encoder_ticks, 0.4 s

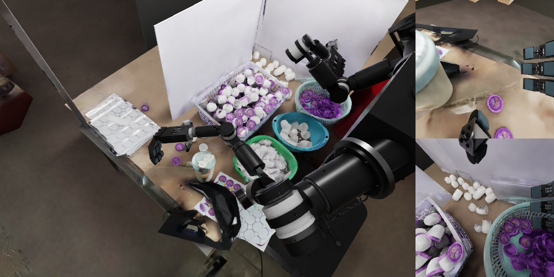R joints 127 -94 -78 -83 99 -137 -59, 347 -462 246, 79 2 -61, 61 -1 79, 114, tips -112 -40 144, -161 -173 131, -136 -196 130, -110 -214 123. L joints -104 -93 -93 66 -94 55 -56, 552 349 107, -45 19 -87, 33 94 4, 98, tips -112 47 142, -147 159 135, -121 178 136, -97 199 127. Camera 53 681 1208, 35 -38 -86, -74 -68 0
3489,975,1161,1100,3175,495,1382,114,-112,-40,144,-161,-173,131,-136,-196,130,-110,-214,123,869,990,988,2793,982,2674,1407,98,-112,47,142,-147,159,135,-121,178,136,-97,199,127

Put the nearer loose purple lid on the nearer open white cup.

3489,975,1161,1100,3175,495,1382,114,-112,-40,144,-161,-173,131,-136,-195,131,-109,-214,123,851,1007,998,2710,1018,2700,1298,82,-112,52,140,-136,146,137,-109,164,138,-86,185,129
